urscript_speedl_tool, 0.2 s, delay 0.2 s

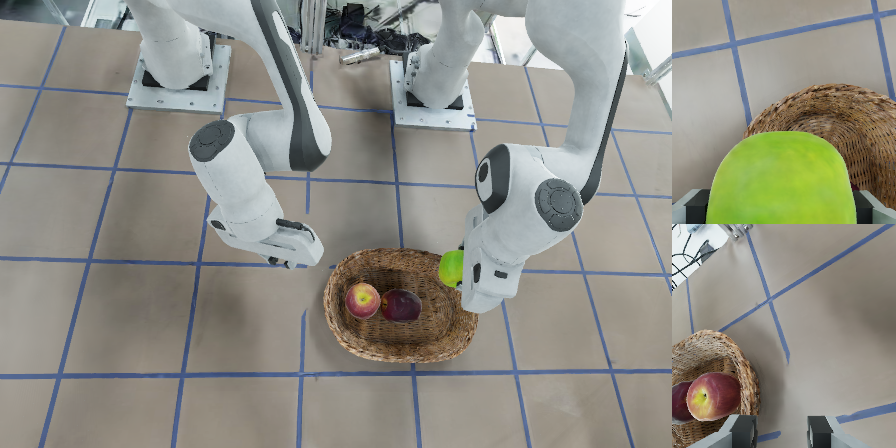R -27 677 212, 33 89 -33, -85 43 31, 28. L 336 676 213, -2 100 -1, -20 -1 -98, 66. Camera 847, 11 91 40, 99 -12 0

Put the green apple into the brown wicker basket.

speedl(in_tool([-0.006, -0.035, 0.059, 0.05, -0.06, -0.15]), a=5) # right
rq_move(149) # right
speedl(in_tool([-0.002, 0.040, 0.052, 0.00, -0.01, -0.03]), a=5) # left
rq_move(55) # left
